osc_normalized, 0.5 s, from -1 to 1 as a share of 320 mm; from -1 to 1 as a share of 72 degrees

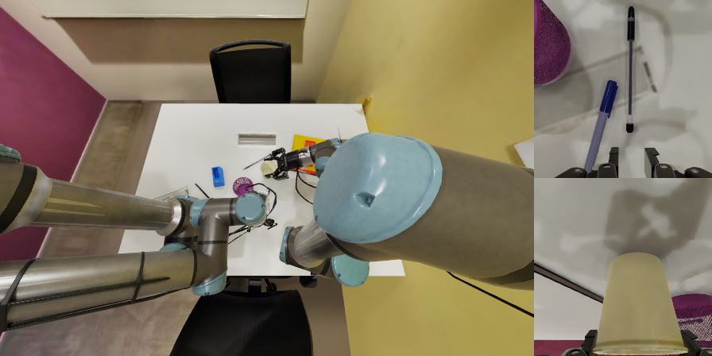R 376 -12 72, -6 86 -50, -100 -7 0, 73. L 144 24 52, 0 -1 -100, -32 -95 0, 26. Camera 71 -14 764, 35 0 -94, 0 -100 0

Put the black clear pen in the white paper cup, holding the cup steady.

[0.000, 0.000, 0.000, 0.000, 0.000, 0.000, -0.66, 0.012, -0.006, -0.071, 0.000, 0.000, 0.000, 0.41]
